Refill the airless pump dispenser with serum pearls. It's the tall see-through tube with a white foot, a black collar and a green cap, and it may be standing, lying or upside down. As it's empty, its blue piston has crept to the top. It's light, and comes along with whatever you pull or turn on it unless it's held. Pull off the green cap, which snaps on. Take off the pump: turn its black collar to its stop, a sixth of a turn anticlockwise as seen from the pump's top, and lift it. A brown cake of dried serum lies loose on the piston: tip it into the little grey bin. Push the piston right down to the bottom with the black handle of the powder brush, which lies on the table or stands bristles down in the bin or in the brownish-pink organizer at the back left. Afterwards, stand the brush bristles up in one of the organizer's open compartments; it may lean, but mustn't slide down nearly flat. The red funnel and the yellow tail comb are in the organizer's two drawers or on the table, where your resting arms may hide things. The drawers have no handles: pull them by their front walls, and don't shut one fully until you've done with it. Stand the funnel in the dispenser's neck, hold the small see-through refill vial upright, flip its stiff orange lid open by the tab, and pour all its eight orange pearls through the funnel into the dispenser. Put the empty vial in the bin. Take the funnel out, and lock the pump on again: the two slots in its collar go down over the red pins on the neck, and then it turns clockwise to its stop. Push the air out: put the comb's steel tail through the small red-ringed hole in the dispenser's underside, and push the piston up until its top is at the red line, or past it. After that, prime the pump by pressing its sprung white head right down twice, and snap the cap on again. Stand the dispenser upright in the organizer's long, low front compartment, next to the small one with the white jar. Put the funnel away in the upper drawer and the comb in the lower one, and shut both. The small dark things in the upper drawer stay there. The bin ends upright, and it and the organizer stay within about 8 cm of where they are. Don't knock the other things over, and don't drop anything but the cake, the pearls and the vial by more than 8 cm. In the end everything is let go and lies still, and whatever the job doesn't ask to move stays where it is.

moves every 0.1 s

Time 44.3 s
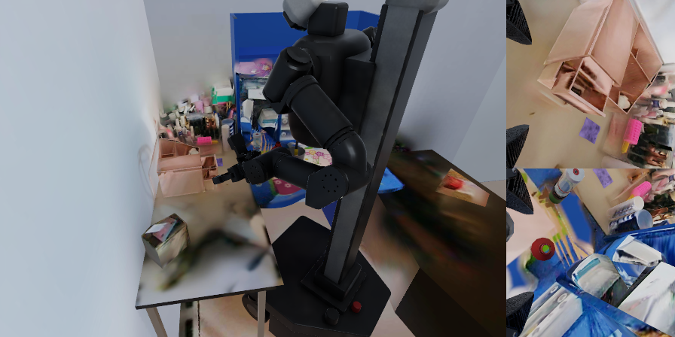C536 R543637564452583529551499586093e648601549 L465671478446558561576502565093e554598381

R506508493499489506460
R511515486497477513460
R517518499495489511460e526496410
R520516501495494506475e522490433 Le500500500
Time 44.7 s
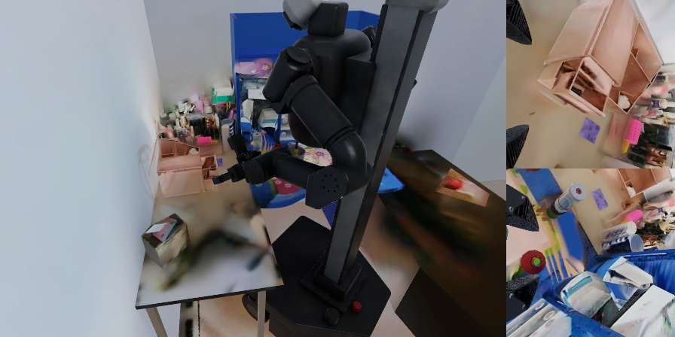C536 R541639562438576519536507593052e649606534 L465671478446558561576502565093e554598381

R523514500496496502489e514493448 Le500500500
R519509500497498500500e503500464 Le500500500
R511504500e499503483
R502500500
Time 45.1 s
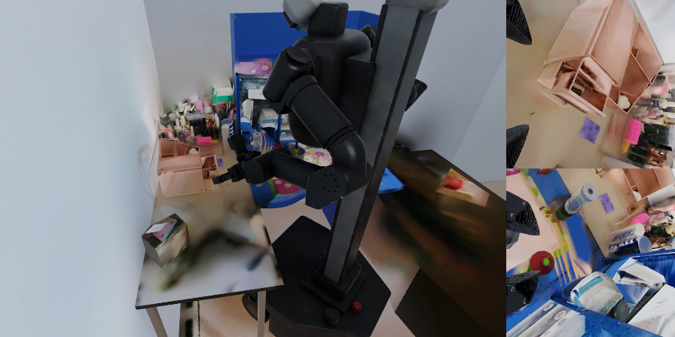C536 R546642562437576515534510593045e653604522 L465671478446558561576502565093e554598381

hold
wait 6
R505502503498488505500
R510504505496477509500
R523517495497471510500e544418505
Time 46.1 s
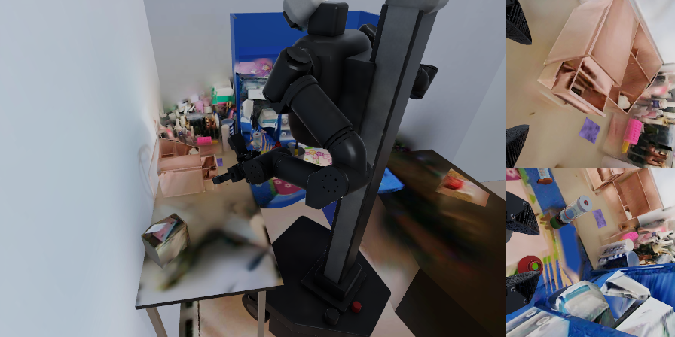C536 R545640564427568502515514598045e662591523 L465671478446558561576502565093e554598381

R525523487497471513500e525444501
R527529475499473517500e511472492
R527532470501476520500
R525533465502479522500
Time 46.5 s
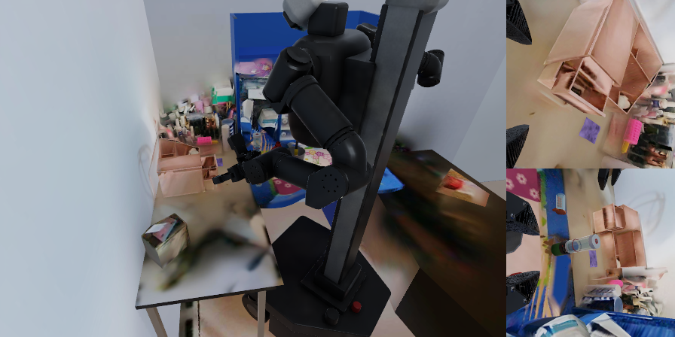C536 R552647556416548475477510597045e666582521 L465671478446558561576502565093e554598381

R522532466503482523500
R515525475502487519500
R509519485501493513500
R502508495501497507500
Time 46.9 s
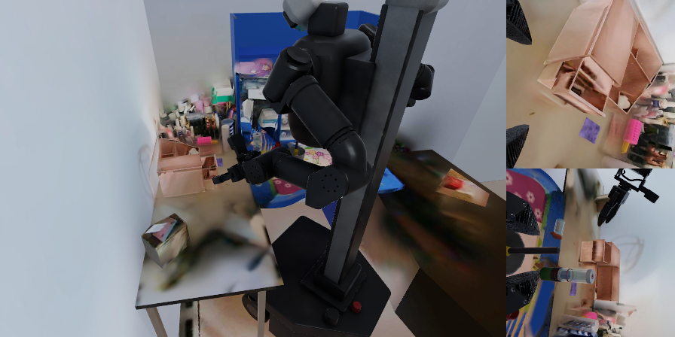C536 R559655547412528461460500591045e661592518 L465671478446558561576502565093e554598381

R500505500
R498500501
hold
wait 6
R488501494
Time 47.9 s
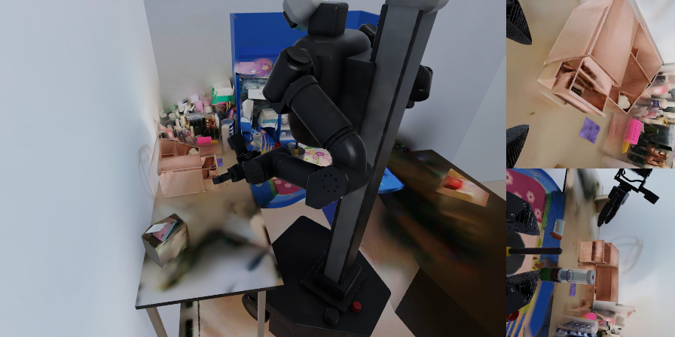C536 R558656547412527461459499591045e660594518 L465671478446558561576502565093e554598381

R476503487499500501500
R474502485
R478503489
R488502495500500500460
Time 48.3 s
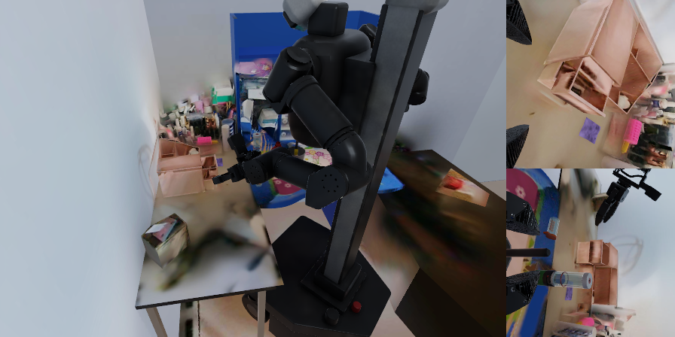C536 R549658542412526461459500591041e658597518 L465671478446558561576502565093e554598381

R496500498500500500460
R500500500500500500465
R500500500500500500484
R500500500500500500490
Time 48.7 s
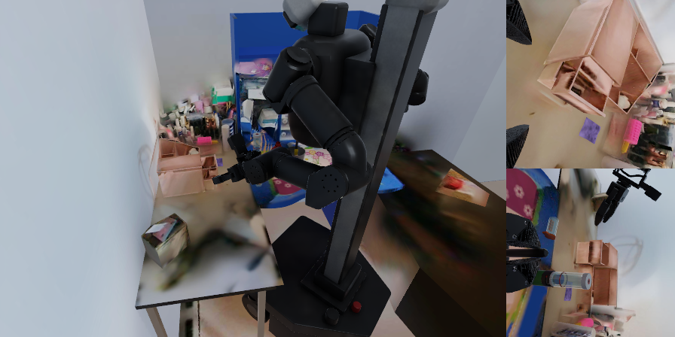C536 R548658542412526461459499591011e658597518 L465671478446558561576502565093e554598381

R500500500500500500490
R500500500500500500490
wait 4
R500472500
R500444500
R500438498497501497490
R501449495493502493490
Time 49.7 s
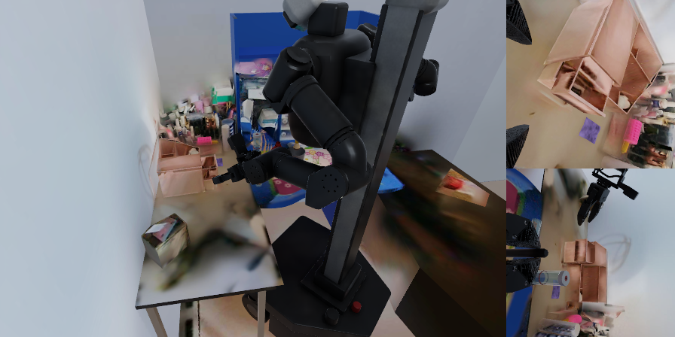C536 R548639542412528461461505592011e664586518 L465671478446558561576502565093e554598381

R499481490486504485490e516461513
R498510487479507478490e510472524
R498521483477508476490
R496520484478510476490
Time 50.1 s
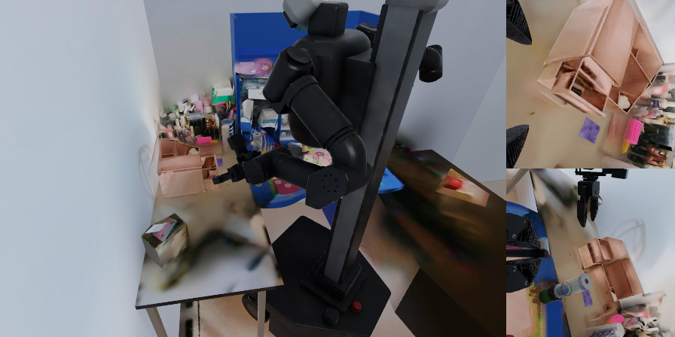C536 R547643537419544462481542589011e667577525 L465671478446558561576502565093e554598381

R495520486479512477490
R493518487480512478490
R493519488481514478490
R492518489482515478490
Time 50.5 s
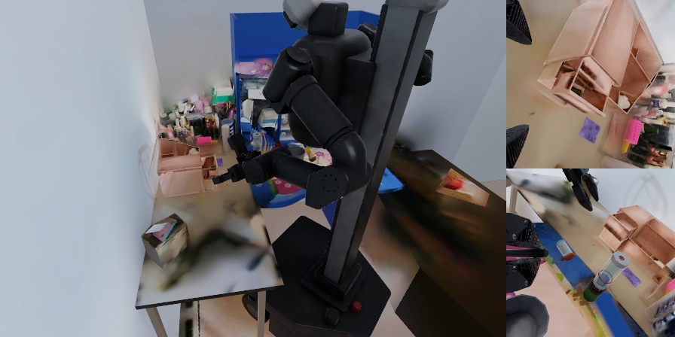C536 R546652532429560463519567572011e664584533 L465671478446558561576502565093e554598381

R493520489483517478490
R493520490483518479490
R494521486483519478490e489514513
R495523486484520478490e490514508
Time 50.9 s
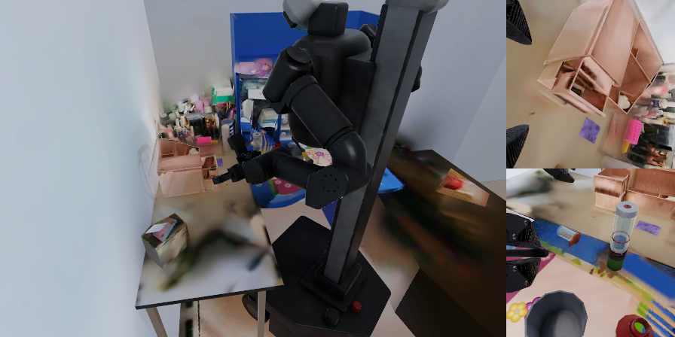C536 R543661529441573467559568544011e658593537 L465671478446558561576502565093e554598381

R496523482484520478490
R496523482485522478490
R494521482487523480490
R494519481488524480490
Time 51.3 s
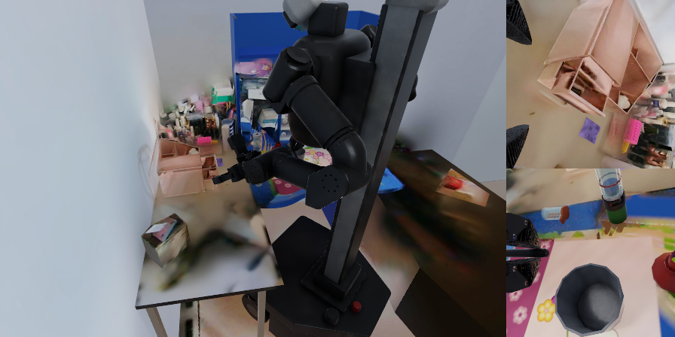C536 R542672525457585470588547507011e653602530 L465671478446558561576502565093e554598381

R493518481489525480490
R491518482491525481490
R491519482493526482490
R491520482494527482490
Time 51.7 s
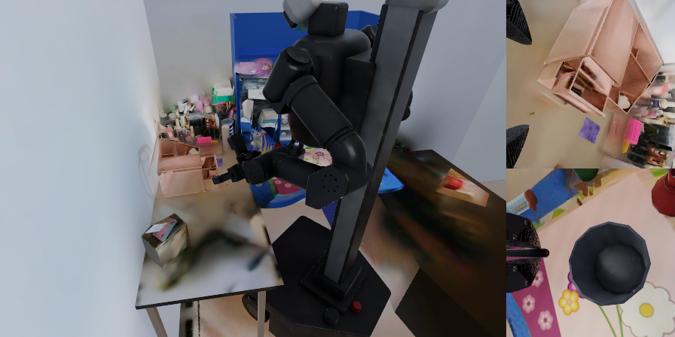C536 R541681520473593476592518467011e642614511 L465671478446558561576502565093e554598381

R492522482494527483490e464519467
R491524483496526484490e464516477
R494522488498513491490
R495518490498502498490
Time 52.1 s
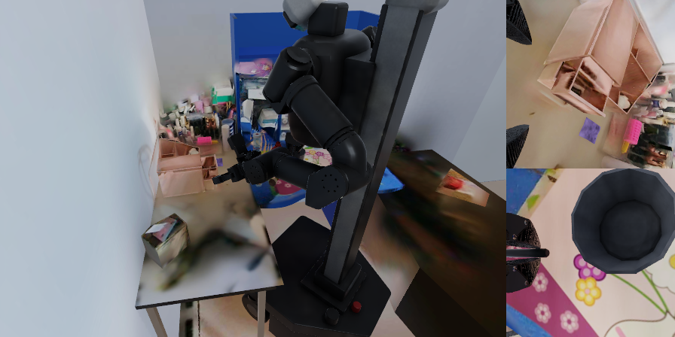C536 R539690515483596478581501441011e630620502 L465671478446558561576502565093e554598381

R501519499e503503518
R501519499e504504524
R501511500
R500503498
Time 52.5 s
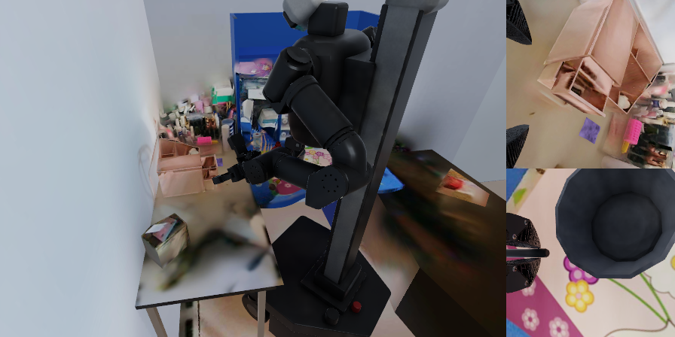C536 R539696515483596478581501442012e631621507 L465671478446558561576502565093e554598381

hold
hold
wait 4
R501500499500500500526
R501500500500500500526
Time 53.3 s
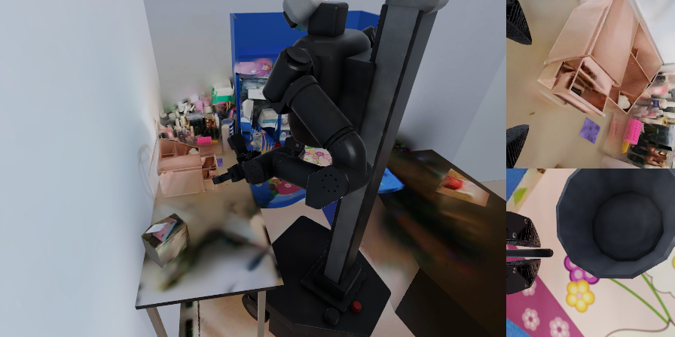C536 R539696515484596478581501442021e631621507 L465671478446558561576502565093e554598381

R501500500500500500522
R501500500500500500508
hold
hold
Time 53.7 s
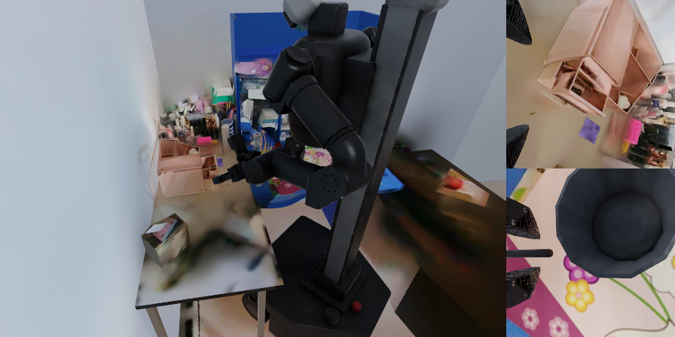C536 R539696515484596478581500442036e631621507 L465671478446558561576502565093e554598381

hold
hold
R497477508499506505531
R495455517499513509531
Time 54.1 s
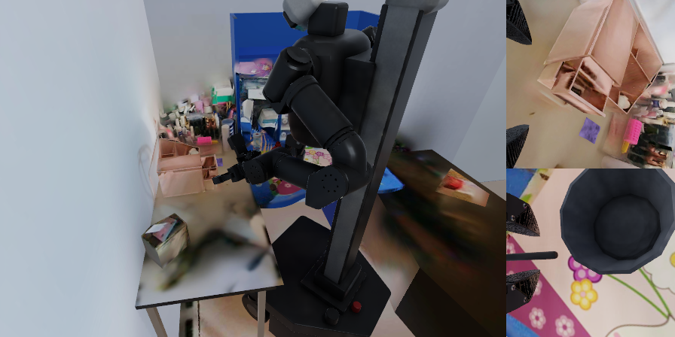C536 R538690517478595478578503437050e633619506 L465671478446558561576502565093e554598381

R493453530498521514523
R491461536496526519508e530480501
R490468538494527520500e527480500
R486469534493525519500
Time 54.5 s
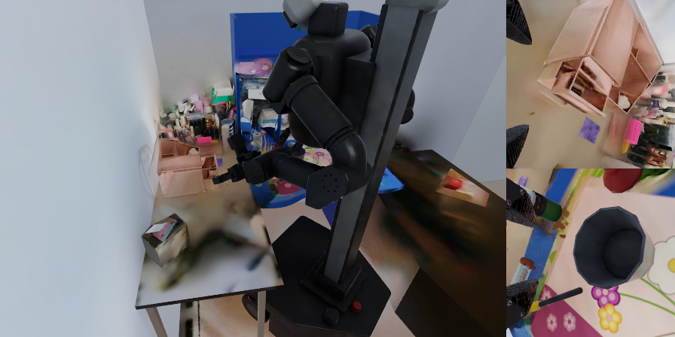C536 R532674531446583485547515413066e642612503 L465671478446558561576502565093e554598381

R477472528491525520500
R470475523489525521500e495494475
R466480516488522520500e490500482
R464484511488518519500
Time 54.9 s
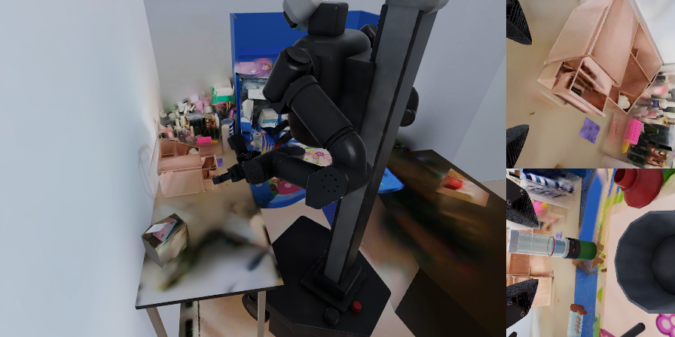C536 R518663538420560495512508401066e640610494 L465671478446558561576502565093e554598381

R471489506490513515500
R479493506493509510500e493505500
R489496503497504505500e502503508
R496499500
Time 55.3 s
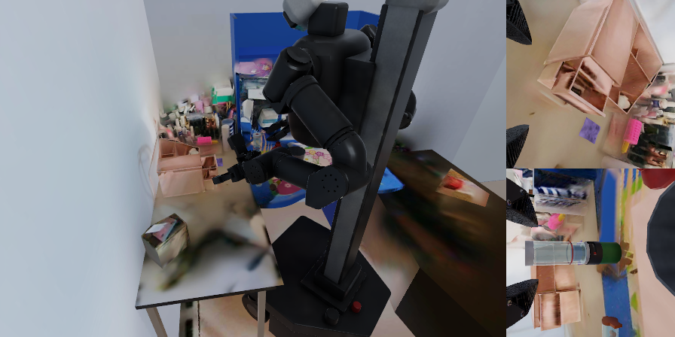C536 R511660540413550499501500400066e636612491 L465671478446558561576502565093e554598381

hold
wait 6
R490509500
R481518500
R476520500e490517524
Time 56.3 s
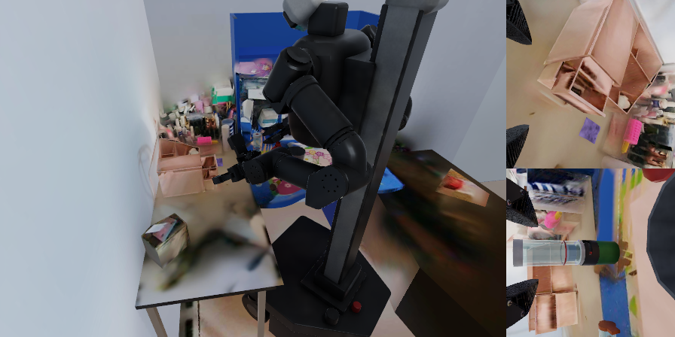C536 R506665540413550500501500400066e633615493 L465671478446558561576502565093e554598381

R475518500e492516530
R479514499
R482510499
R490506500500500500460e496506512
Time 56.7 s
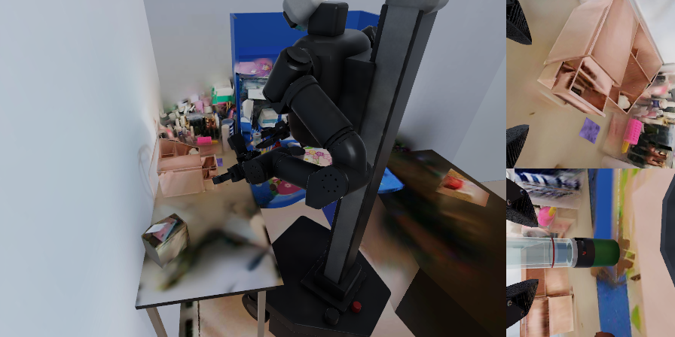C536 R498670540413549499501501400062e630620501 L465671478446558561576502565093e554598381

R497502500500500500460e501502510
R500501499500499499460
R500500500500500499461
R500500500500500500463
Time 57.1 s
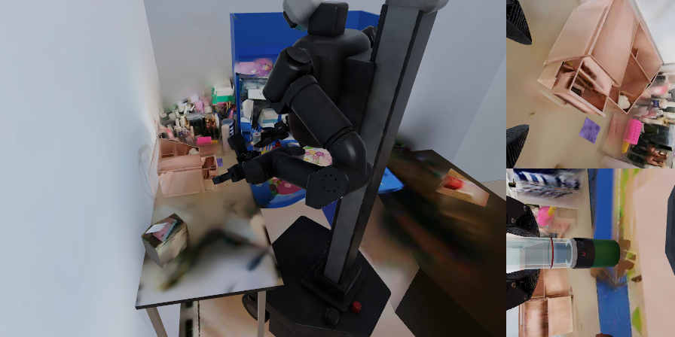C536 R498670540413550499501501400038e630620503 L465671478446558561576502565093e554598381

R501500500500500500463
R501500500500500500463
hold
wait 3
R501485500505496501490 L512485519497506495469
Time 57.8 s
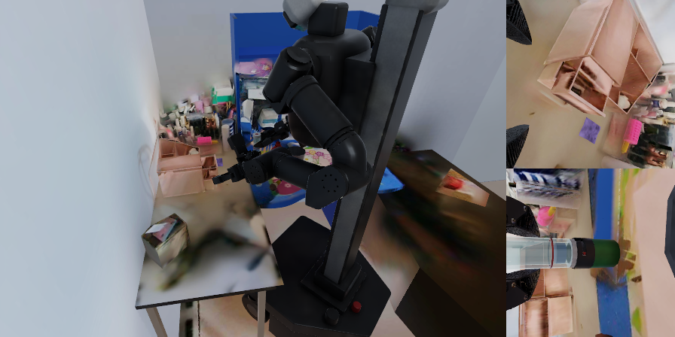C536 R498670540413550499502502400038e631620504 L467671479448561560576501564091e552600382

R501470500510493502490 L525470538494512489470
R500475501519487505490 L526452553496516489474e451546520
R500490500526482507490e522493542 L525451553496516490487e442567552
R504503502528482505490e520492545 L523452552498517493500
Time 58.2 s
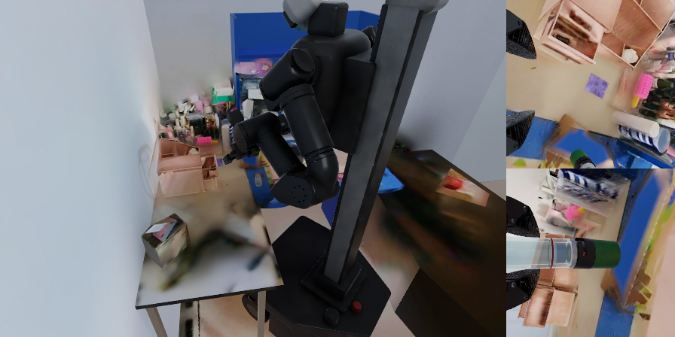C536 R498662540410544495520532407038e637618515 L480659495474574562587490548063e536614390

R502502501516489503490 L512464537498511495500e423542549
R500500501517489504490 L505464535497509495500e385517537
R499497502525485507490 L514466534491512490500e348488529
R501499505530484508490 L524451545489517484500e325470546
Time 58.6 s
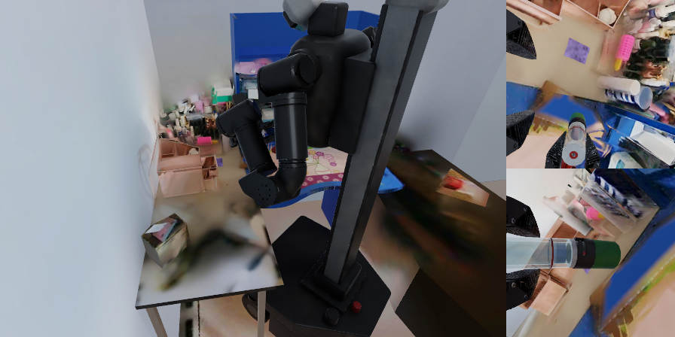C536 R499661541408538491533561428038e641615528 L487649512485572568593485535063e513623403

R501500504530484509490 L528446546485520480500e323455565
R501500503529484509490 L527446542480521479500e332441582
R501499504530486509490 L518456531476519482500e357434581
R500498504530487510490e497497519 L508466523476516486500e387432574
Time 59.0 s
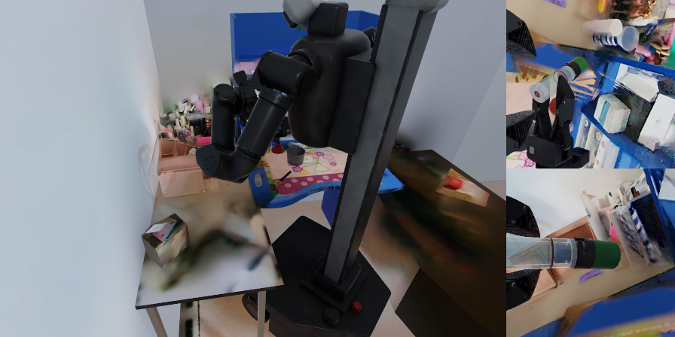C536 R500661542406530485533589470038e641612540 L501633527516574565593467515063e479617419

R500498502530487511490 L495480511480509494500e424442549
R500498505530488511490 L487493505489503500500e459460521
R500498504530488512490 L493500501497500502500
R500497503530489512490 L499502499
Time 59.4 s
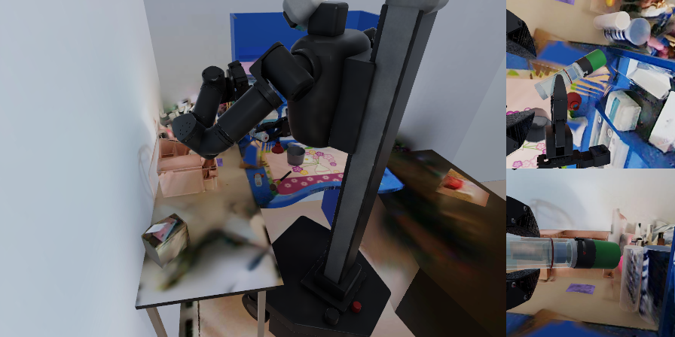C536 R500661542405522479518597517038e640611545 L499630530521582554593467515063e461603429

R501498503531490512490
R500496503531490514490 Le491488496
R500497502530491514490 Le490486495
R500497503530492514490 L498500498
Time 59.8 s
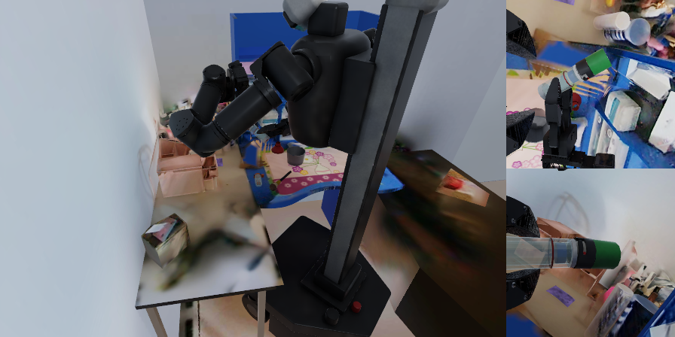C536 R501660543404513474495580560038e639611547 L499630530520582554593467515063e459600428

R500497502530493515490
R500497502530494515490e493510490
R500498502529495515490
R500497504529496516490 Le495493498
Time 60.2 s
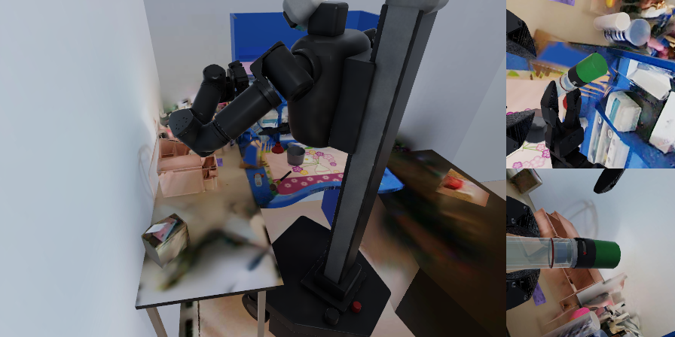C536 R502659544405504469474543586038e636614544 L499630529521582554593467515063e458599427

R500499504530496516490 Le495492498
R500499503530496516490
R500499504529498517490
R500498505529499518490
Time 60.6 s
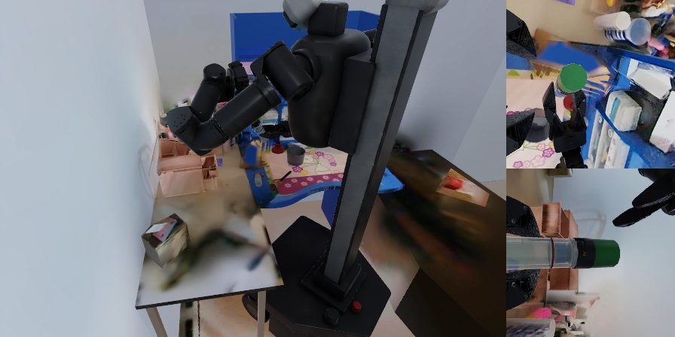C536 R503658544407495464464494593038e628620540 L499630529520582554593467515063e457597427

R499499505528500516490
R499499506526500515490
R498498506519501513490
R497499507514501509490
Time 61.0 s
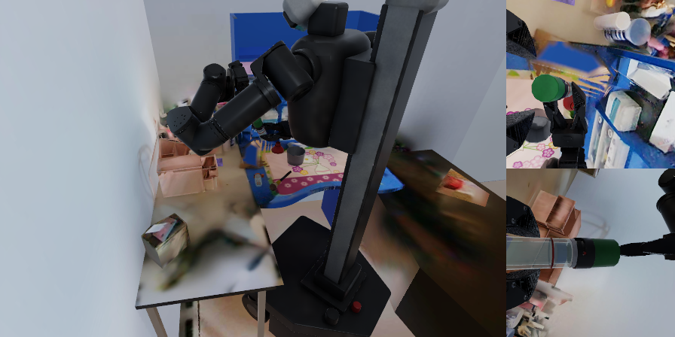C536 R504658545409489460468457585038e617625539 L499630529520582554593467515063e457597427

R498498505507501505490 Le497495499
R498497505502501502490 Le497495499
R498498501
R498497501
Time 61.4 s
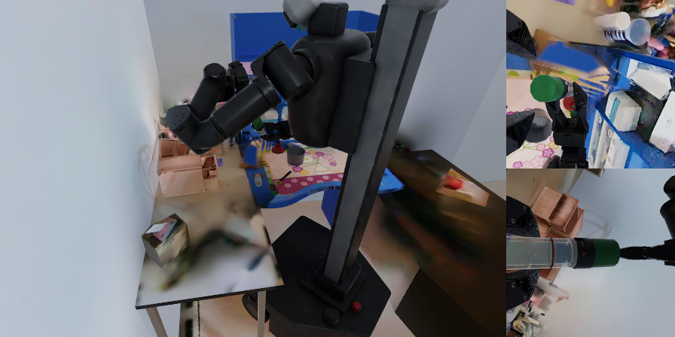C536 R503658546409489460470453583038e614626540 L499630529520582554593467515063e457596426

R498497501
R499497501
R499497501
R499497501
R499497501
R499497501
R499497501
R499498500
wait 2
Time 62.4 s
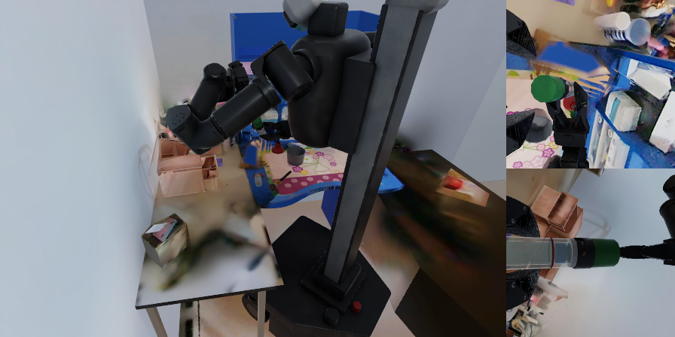C536 R503658546409488461470453583038e614626540 L499630529520582554593467515063e457597427

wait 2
L504509507
L508517515
L512520515
L511519514
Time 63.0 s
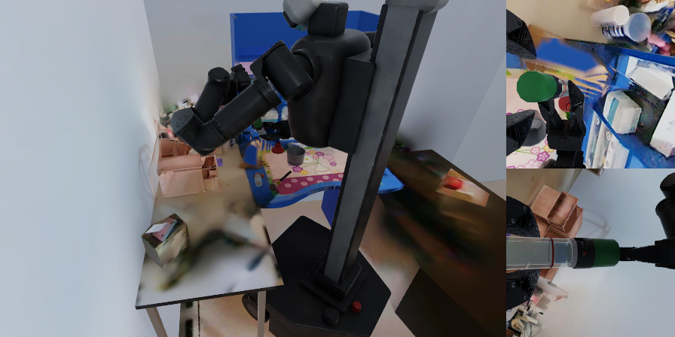C536 R503658546409488461470453583038e614626540 L501636535519582554593468515063e459600431

L508517511
L507515508
L504509504499501499460
L503504500499501499460
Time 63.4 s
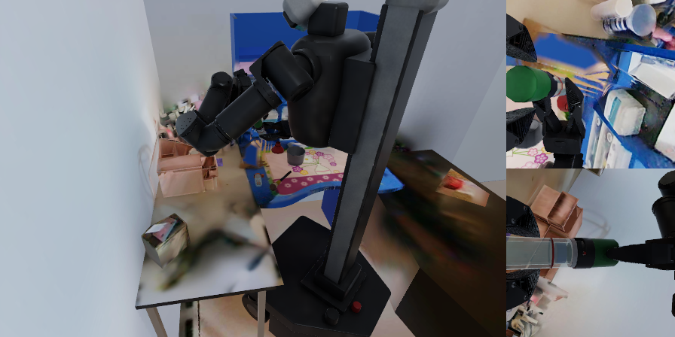C536 R503658546409488461470453583038e614626540 L502640538520582554593467515056e461603433

L501501500500500500460
L501500500500500500460
L501500500500500499460
L501500500500500499460
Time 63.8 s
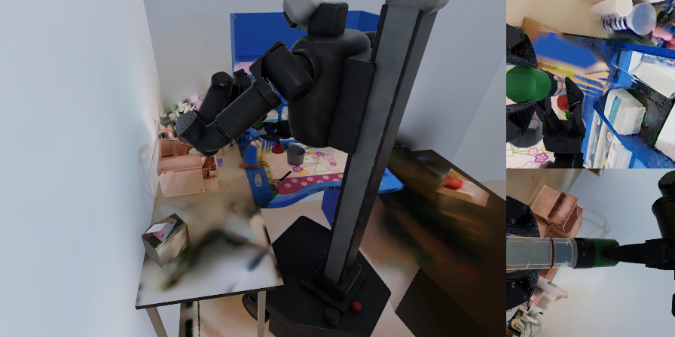C536 R503658546409488461470453583038e614626540 L503640538521582554593467514041e461603433

hold
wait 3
L499496497
L497491493
L494480487
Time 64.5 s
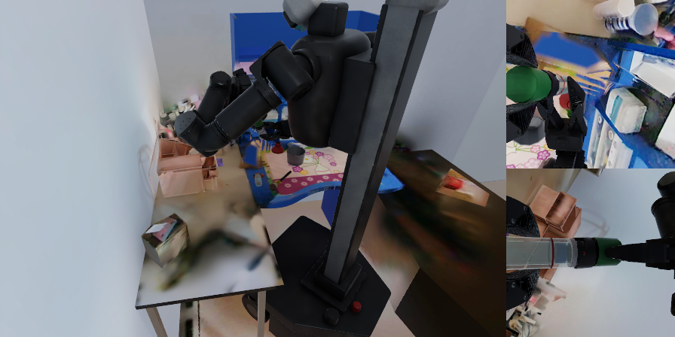C536 R503657545409488460470453583038e614626540 L503638535522582553593466514041e460601432

R500502502 L491471483
R500501502 L477473494497497501490
R500506505 L461477506493494502490
R502511509499502497490 L445489523489490502490
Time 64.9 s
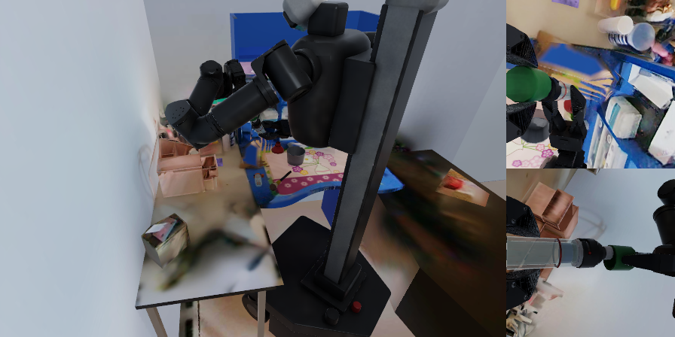C536 R502657546409487461471453583038e613626540 L493629534520586547592466522041e455594434

R504508504 L439499535487488501490
L452526530484486501490e492475540
L462545524483485502490e498482536
L479562511483486502490
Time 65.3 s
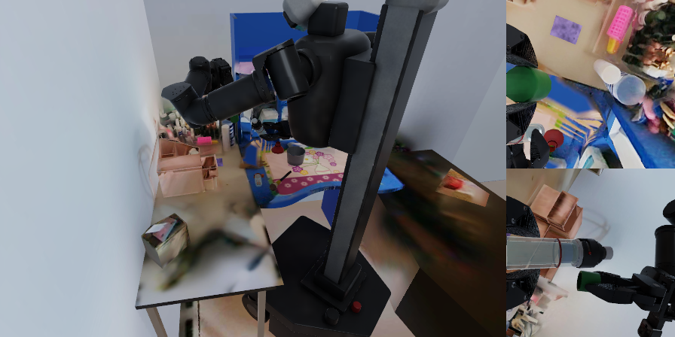C536 R503658546409487461471453583038e613626540 L474641545511594531585475547041e453586449

L490567505485487502490
L497570500485488501490
L497570500485488502490e516513527
L497570500486487503490e519512530
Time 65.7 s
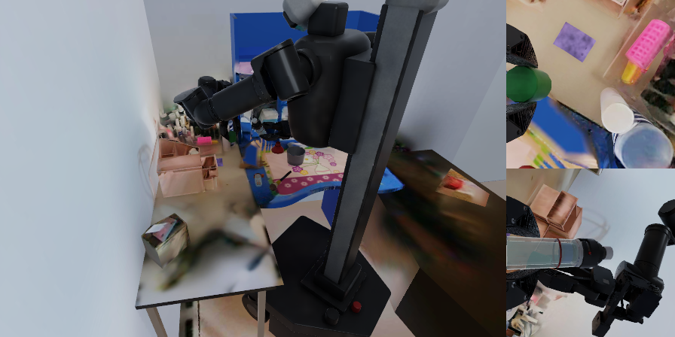C536 R503658546409487461471453583038e613626540 L471669546505599513574488566041e459592460

L496569500487487504490
L498558499490491503490
L500547499493494502490
L500532500496497501490
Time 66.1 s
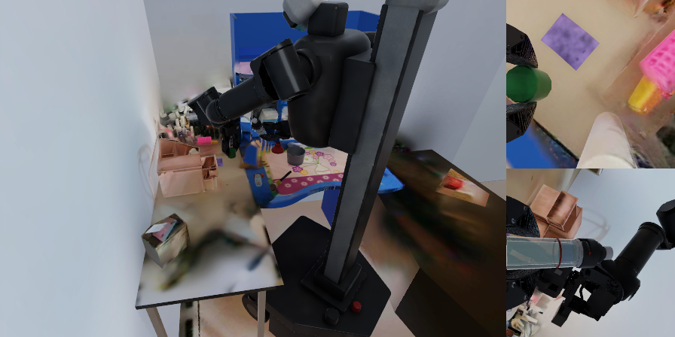C536 R503658546409487461471453583038e613626540 L470690546500600501566499575041e467596470

L501523499
L500511499
L500504499
hold
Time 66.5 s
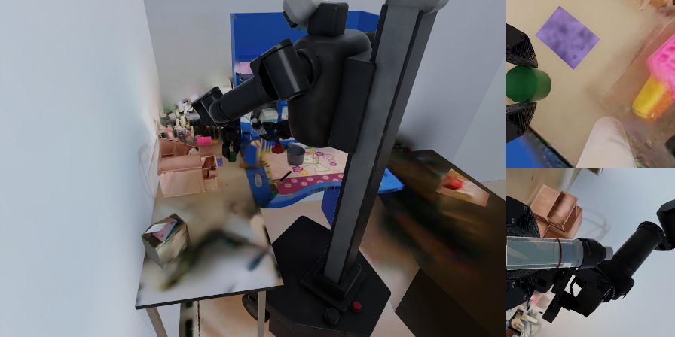C536 R503658546409487461471453583038e613626540 L470695546500600500566500575041e470597472

hold
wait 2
L500500500500500501518
L499500500500500501518
L500500499500500500516
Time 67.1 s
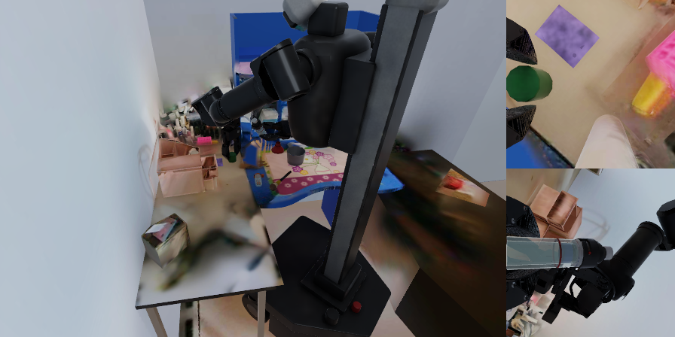C536 R503658546409487461471453583038e613626540 L471695546500600500566500575053e470597473

L499501498500500500508
hold
hold
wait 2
L501474500501503499500
